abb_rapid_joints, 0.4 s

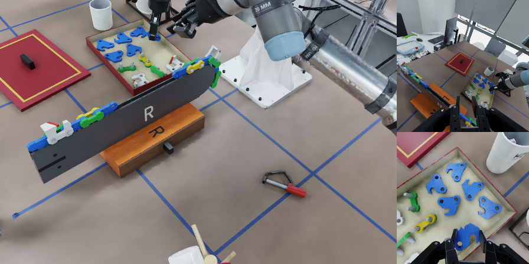R joints 7 -105 127 -75 87 129, 207 -388 51, 13 -12 -98, -69 -72 0, 53. L joints -38 -125 -115 -123 -114 -34, 418 -4 377, 20 -71 -67, -82 -50 28, 30. Camera 936 621 904, -47 -46 -75, -75 66 7
T_ROB_R: MoveAbsJ [7.0,-104.6,127.2,-75.5,86.7,128.9], vmax, fine, tool0;
T_ROB_R: g_MoveTo 53.2;
T_ROB_L: MoveAbsJ [-37.6,-125.4,-115.1,-122.7,-114.2,-34.1], vmax, fine, tool0;
T_ROB_L: g_MoveTo 30.3;

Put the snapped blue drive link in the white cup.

T_ROB_R: MoveAbsJ [6.9,-104.9,128.7,-76.5,86.6,129.0], vmax, fine, tool0;
T_ROB_R: g_MoveTo 13.1;
T_ROB_L: MoveAbsJ [-38.7,-126.3,-114.3,-121.7,-117.0,-38.5], vmax, fine, tool0;
